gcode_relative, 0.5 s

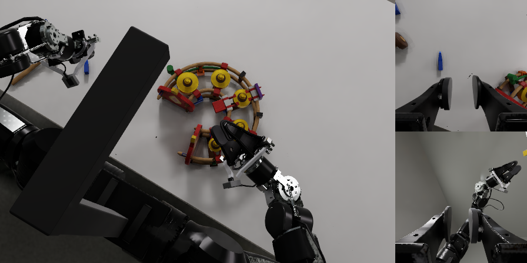R 246 -34 228, 13 91 39, -37 41 -84, 26. L 248 353 126, 32 -13 -94, 62 -72 31, 32. Camera 38 -107 1193, 18 11 -98, 53 -85 0

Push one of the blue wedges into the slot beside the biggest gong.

T1 G91 G1 X0.4 Y0.0 Z0.4 A0.1 B0.0 C-0.1 S26.0
T2 G91 G1 X-23.0 Y39.4 Z-56.6 A8.0 B17.5 C-9.4 S32.4
